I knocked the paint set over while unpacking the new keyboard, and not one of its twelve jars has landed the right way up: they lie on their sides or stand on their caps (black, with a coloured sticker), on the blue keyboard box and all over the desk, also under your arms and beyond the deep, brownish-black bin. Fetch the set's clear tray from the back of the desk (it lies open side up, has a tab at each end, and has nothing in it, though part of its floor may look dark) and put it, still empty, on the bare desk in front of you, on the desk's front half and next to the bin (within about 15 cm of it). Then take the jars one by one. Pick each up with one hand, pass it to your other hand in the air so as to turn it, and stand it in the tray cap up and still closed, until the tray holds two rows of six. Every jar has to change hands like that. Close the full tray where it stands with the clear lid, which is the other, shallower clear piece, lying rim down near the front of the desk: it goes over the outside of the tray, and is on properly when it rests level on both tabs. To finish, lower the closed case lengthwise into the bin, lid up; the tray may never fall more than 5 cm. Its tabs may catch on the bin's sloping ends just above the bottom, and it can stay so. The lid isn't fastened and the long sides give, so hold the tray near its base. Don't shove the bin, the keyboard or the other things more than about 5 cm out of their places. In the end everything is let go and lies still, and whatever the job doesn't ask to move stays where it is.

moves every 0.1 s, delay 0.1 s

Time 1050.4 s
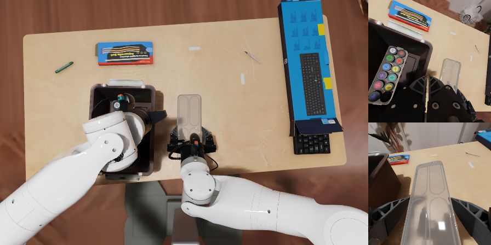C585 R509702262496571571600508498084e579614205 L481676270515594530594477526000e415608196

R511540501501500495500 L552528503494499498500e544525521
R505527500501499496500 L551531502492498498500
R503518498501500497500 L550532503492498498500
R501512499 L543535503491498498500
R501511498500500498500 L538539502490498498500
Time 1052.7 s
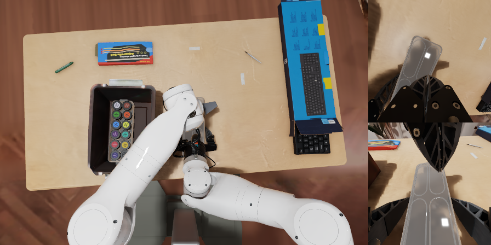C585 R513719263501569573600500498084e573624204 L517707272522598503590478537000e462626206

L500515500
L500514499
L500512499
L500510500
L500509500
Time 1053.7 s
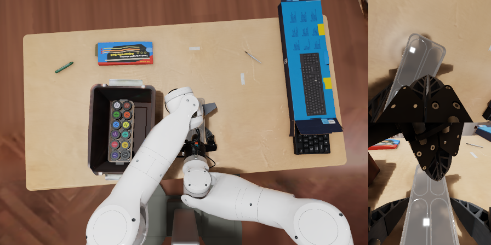C585 R513719263501569572600500498084e573624204 L518715272522597504590478537000e469628204

L499506499
L499505498
L499505498
L498506498
L498505497
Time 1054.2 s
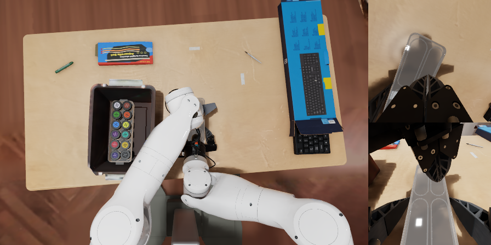C585 R513719263501569572600500498084e573624204 L518716273522597504590478537000e471628204

L498505497
L498505497
L498505497
L498505497
L498505497
L498505497
L498505497
L498505497
L498505497
R500499497 L498505497
R500499495498499500500 L498505497
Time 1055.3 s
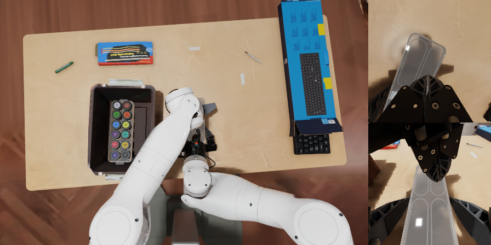C585 R513719263501569572600500498084e573624204 L518716273522597504590478537000e470628204

R499498489495499500500 L498505497
R499498483492500500500 L498505497
R499497481492500500500 L498505498
R499497482492500501500 L498506498
R499497488494500501500 L497505498
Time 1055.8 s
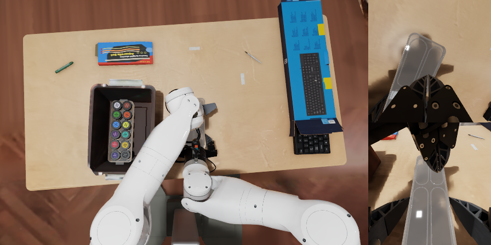C585 R513719254501578563600500499084e575622204 L519716273523597504590478537000e471628204

R498497494497500500500 L497505498
R498497498499500500460 L497505497
R498497500500500501460 L497505497
R498497501500500501460 L497505498
R498497501500499501460 L497506498
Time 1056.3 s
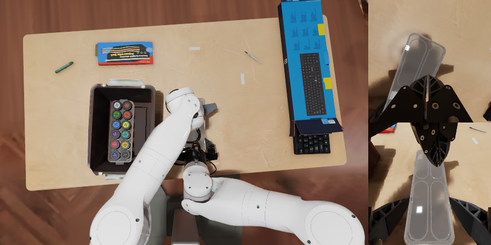C585 R513719252501580560600499498082e576621204 L519716272522597504590478536000e470628204

R498497501500500501460 L496505498
R498497501 L496501498
R498497501 L496496498
R498497502 L494482499
R500497504 L494468500502500500500
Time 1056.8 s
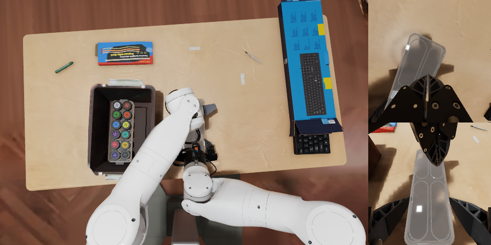C585 R513719251501580559600500499082e577621204 L518713271521598503590479537000e464627204

R500497504 L487457501506501501500
R500496503 L480454499508502502500
R501494502 L471453498509502502500e445493496
R501493501 L465454496509502502500e447492492
R501490501 L459458494509501501500
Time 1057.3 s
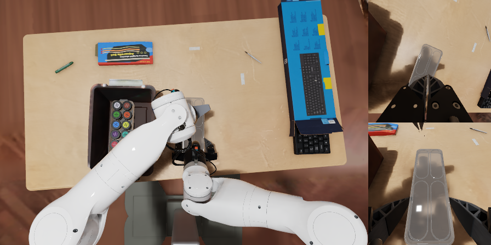C585 R512717252500580560600501499082e577620204 L506691270518597515592478532000e439623204

R501487500 L453461494509501502500
R501488501 L447466493508501503500
R501491501 L445470493508501503500
R501496500 L441477492508501502500
L439482492508501502500
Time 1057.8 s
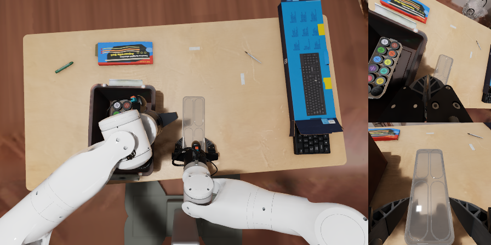C585 R512712252500580560600501499082e578618204 L482676267515595527593477527000e416617195

L437488491508500503500
L438492490508501503500e460488457
L437496489508501503500
L435498489508500503500
L437497488508500503500
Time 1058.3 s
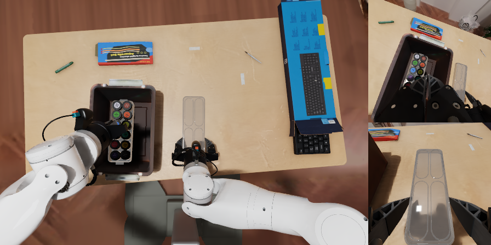C585 R512712252501580560600500499082e578617204 L447670263512590543595477521000e394611172

L437494488509501503500
L445489489509501503500
L451486490508500503500
L469488493505500502500
L480493495503499502500
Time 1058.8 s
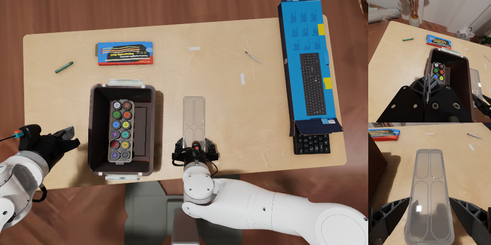C585 R513712252501580560600500499082e578617204 L422664259509583555596479516000e386606153

L493496498
L497499499
hold
hold
R500494500
R500487500
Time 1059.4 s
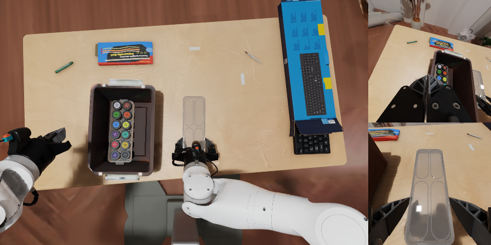C585 R513712252501580560600500498082e579616204 L420663259508582556597480516000e385605150

R497471502
R495460501
R487450502
R480447500499499501490
R466451500499499502490
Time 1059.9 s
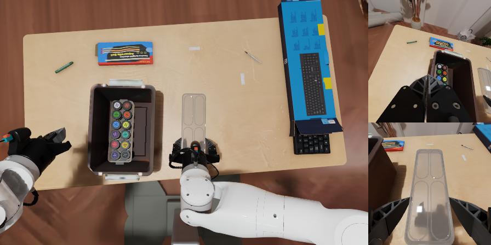C585 R510695252502581559600500498082e579609205 L420663259508582556597480516000e385605150

R457457500499500503490
R449469498498500503490
R445476500499500503490
R442485498498499502490e449488506
R442490498497500502490e446488502
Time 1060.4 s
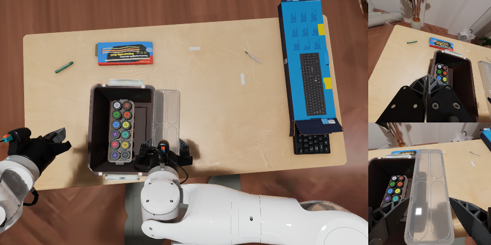C585 R484678250498584555600504498082e561603209 L420663259508582556597480516000e385605150

R442493500499500502490
R442497498498500502490
R442506496497500502490
R444512496498501502490
R461531496e458517486
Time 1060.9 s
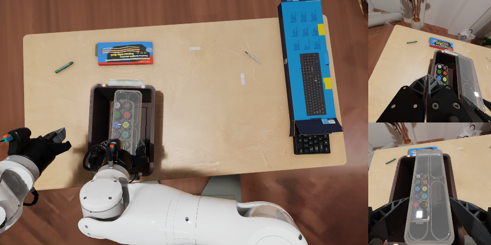C585 R454678250496585553600507497082e536605207 L420663259508582556597480516000e385605150

R477547498e471525486
R493546500
R497538498
R499524500
R500515499
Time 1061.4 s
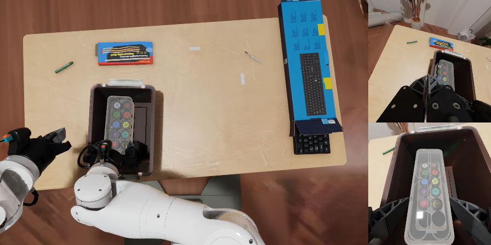C585 R448697250495585552600508496082e525615202 L420663259508582556597480516000e385605150

R499507500
R499505500e502510499
R498502500e502508499
R499502498
hold
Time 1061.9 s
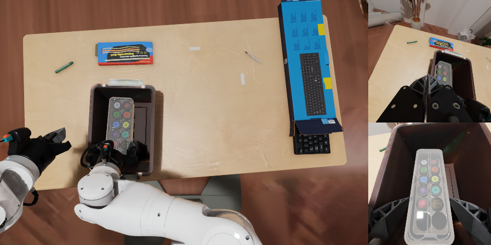C585 R448700250495585552600507497082e524618201 L420663259508582556597480516000e385605150

hold
R500503500499499501490
R501505499498498501490
R501507499
R499508498
R499507498
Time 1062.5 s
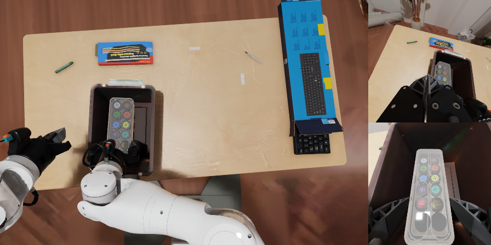C585 R449703250494586551600508498082e525620201 L420663259508582556597480516000e385605150

R499505499
R499503500e502508499
Re502507499
R500501498
hold
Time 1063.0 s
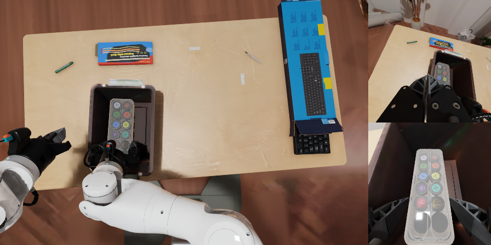C585 R448704249494586551600508498082e525622200 L420663259508582556597480516000e385605150

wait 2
R499501501
R499503501
R498504499501500500490
R498505498
R498505498
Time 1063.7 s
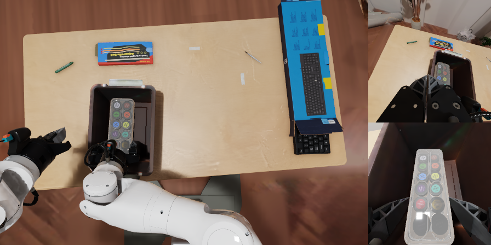C585 R448705250494586551600508498082e525623200 L420663259508582556597480516000e385605150

R498505498
R499506498e498510496
R499506498500500499490e498510495
R500506497
R501505496
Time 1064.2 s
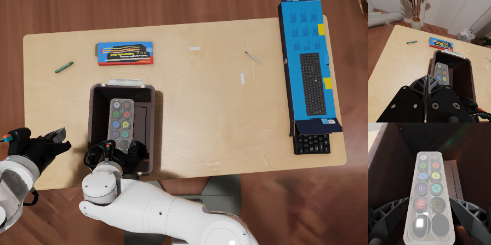C585 R448706250495585553600508498082e524625199 L420663259508582556597480516000e385605150

R501505496
R501505496
R501504496
R501504496
R501504496
R501504496
R501504496
R501504496
R501504497
R500504497
R500504496
R501504497
R501504497
R501500498
R501496499
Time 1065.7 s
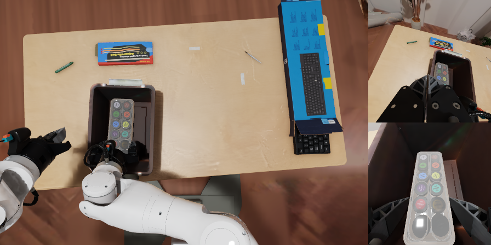C585 R448706250495585553600508497082e524625199 L420663259508582556597480516000e385605150

R500497498
R500498499
R500500500502499500490
R500502500
R500503500503500500490
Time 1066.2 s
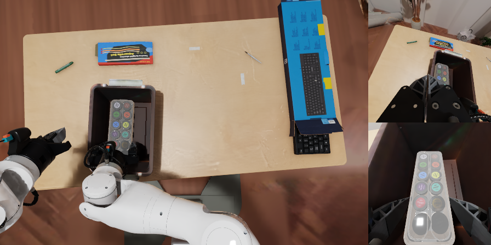C585 R448706249495585552600507498082e524625199 L420663259508582556597480516000e385605150

R500504501e499509496
R499503500e499507497
hold
hold
hold
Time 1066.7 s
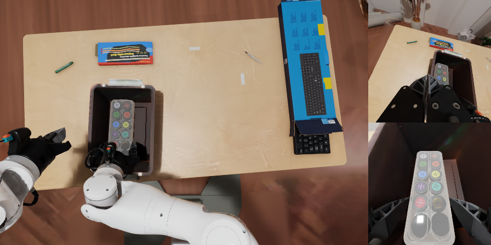C585 R448707249495584554600507498082e524627198 L420663259508582556597480516000e385605151

hold
L505502501498500499500
L510504502496499499500
L522510506493498499500
L532516509489497498500
L540526512485497497500
L541532514482497496500
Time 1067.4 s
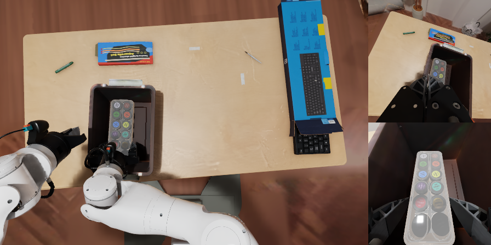C585 R448707249495584554600507498082e524627198 L431672261508591541595481525000e391610164

L538540514481499496500
L532544515481500497500
L522543511484500498500
L515538509488500498500
L507528504492499499500
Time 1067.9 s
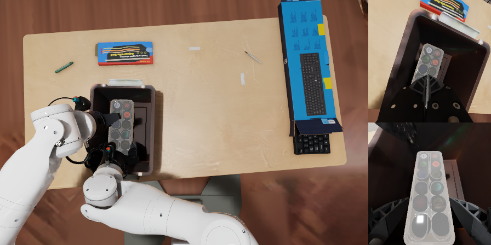C585 R448707249495584554600507498082e524627198 L445690266512598514594484530000e404617185

L504519501495499499500
L502509500
L501503500
hold
hold
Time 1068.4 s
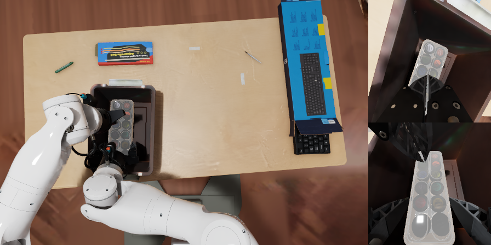C585 R448707249495584554600507498082e524627198 L446697267513599508593485532000e409620190

L502500500
L502500500
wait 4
L501505500
L501510500
L501516500
L501520500
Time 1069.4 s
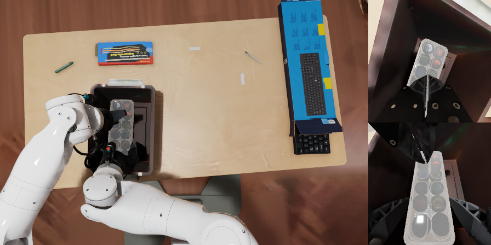C585 R448707249495584554600507498082e524627198 L447700267513599508593485532000e410621190

L501518499
L500514498
L500510499
L500509499
R500499500500500500514 L499508499
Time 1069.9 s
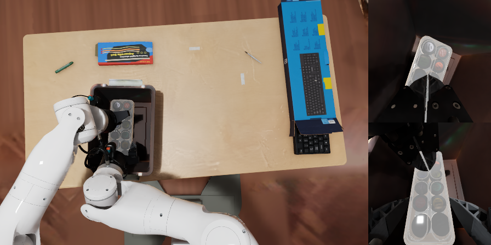C585 R448707249495584554600507498082e524627198 L448706267514599508593484532000e412623191

Re501506498 L498508497
Re501506498 L498507496
L498506496e500497501
R501500497499500500500 L498505497e500496502
R501499494497500499500 L498504497
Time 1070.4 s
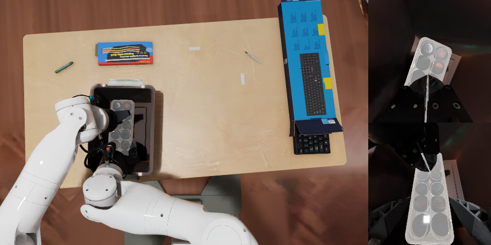C585 R448707249495584554600508498084e525628198 L448707268514599509593484532000e412623191

R500497490495500499500 L498504497
R500495487494499500500 L498504497
R500494487494499500500 L497504497
R500493488494499500500 L497504497
R500491492496500500500 L498504497
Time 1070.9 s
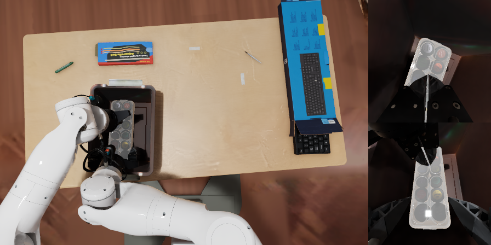C585 R448705244495588546600507498084e526627199 L448707268514599509593484532000e412623191

R501490495498500500500 L498504497
R501489498 L498504497
R502488501 L498504497
R501492501 L498504497e499495501
R501497501 L498504497e499495501
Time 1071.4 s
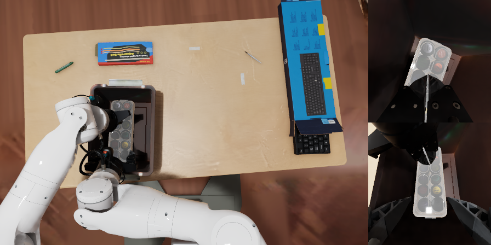C585 R448700241494590544600507498084e527625201 L448707268514599509593484532000e412622191

L498503497
L498503497
L498503497
L498503497
L498503497
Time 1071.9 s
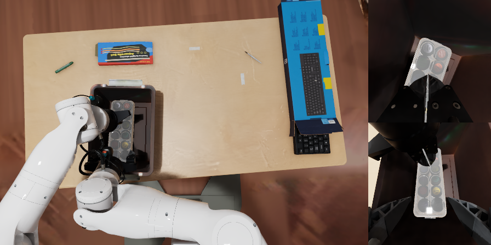C585 R448699242495590544600507498084e528625201 L448707268514599509593484532000e412621192

L498503497
L498503497
L498503497
L498503497
L498503497
L498503497
R500493500 L497496497500500501500
R501487500 L496489496501500501500
R505471502 L493470497505500501500
R510459503 L491453498509500502500
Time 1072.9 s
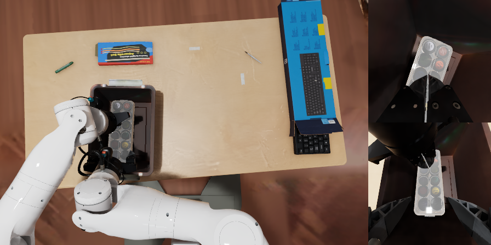C585 R450694241495590543600506498084e531621203 L447703266512599510594485532000e407618187

R521450504e526465517 L483442495515500502500
R531447503e536458518 L477438490519501502500
R538456507 L466443486520502503540
R536467504 L462449485521503503540
R527481501e527474505 L458463484519503503539
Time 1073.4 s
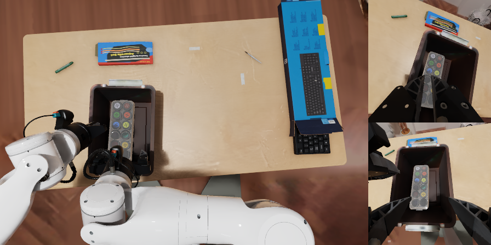C585 R465672243495590543600507498084e545608209 L433675261509591541595480523031e392609167

R516488501e516472502 L459472485517503503519
R509494502 L470485488510502502507
R503498502 L480491492506501501500
L492495496503501501500
Re499490500 L496498498
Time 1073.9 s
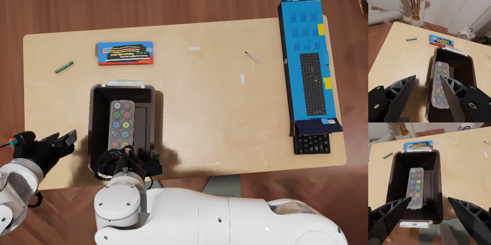C585 R470669243495590544600507498084e551601210 L420667256509582556597479516050e385604148

Re499490500
hold
hold
hold
hold
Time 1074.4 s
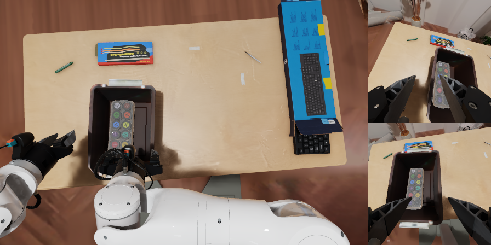C585 R470669243495590544600507498084e551599210 L420667256508582556597480516050e385604147

hold
hold
hold
hold
hold
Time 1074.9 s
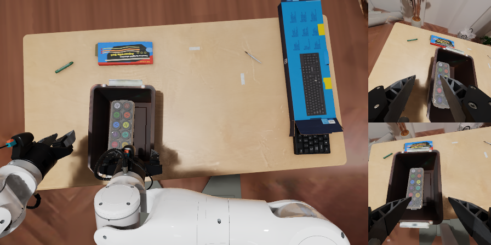C585 R470669243495590544600507498084e551599210 L420667256508582556597480516050e385604147

hold
hold
hold
hold
hold
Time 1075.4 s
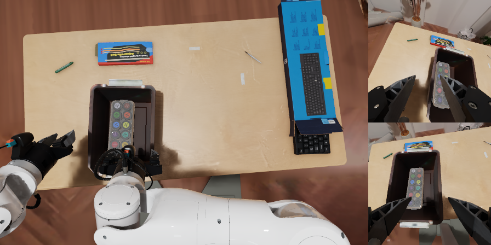C585 R470669243495590544600507498084e551599210 L420667256508582556597480516050e385604147

hold
hold
hold
hold
hold
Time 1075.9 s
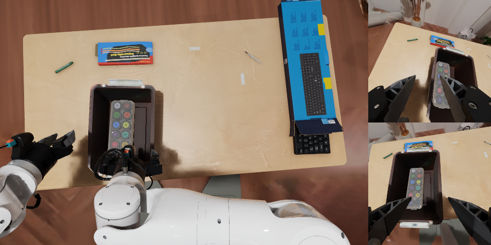C585 R470669243495590544600507498084e551599210 L420667256508582556597480516050e385604147

done
